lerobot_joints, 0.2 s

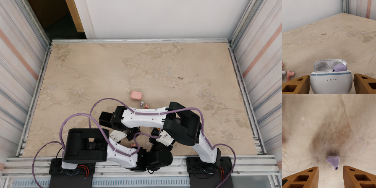R joints 71 123 89 -63 14 -52, 161 35 27, 20 -18 -96, 83 55 7, 26. L joints -92 112 50 36 -64 -17, 140 -117 116, 89 -41 -18, -44 -89 -15, 49. Camera -167 -7 962, 49 0 -87, -1 -100 -1
{"right_j1.pos": 71.1, "right_j2.pos": 122.9, "right_j3.pos": 89.3, "right_j4.pos": -63.0, "right_j5.pos": 13.7, "right_j6.pos": -51.6, "right_grip.pos": 28, "left_j1.pos": -91.6, "left_j2.pos": 112.3, "left_j3.pos": 49.7, "left_j4.pos": 35.9, "left_j5.pos": -64.3, "left_j6.pos": -16.7, "left_grip.pos": 53}

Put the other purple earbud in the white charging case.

{"right_j1.pos": 71.6, "right_j2.pos": 124.3, "right_j3.pos": 89.4, "right_j4.pos": -60.8, "right_j5.pos": 13.6, "right_j6.pos": -50.9, "right_grip.pos": 30, "left_j1.pos": -91.6, "left_j2.pos": 112.3, "left_j3.pos": 49.7, "left_j4.pos": 35.9, "left_j5.pos": -64.3, "left_j6.pos": -16.7, "left_grip.pos": 7}
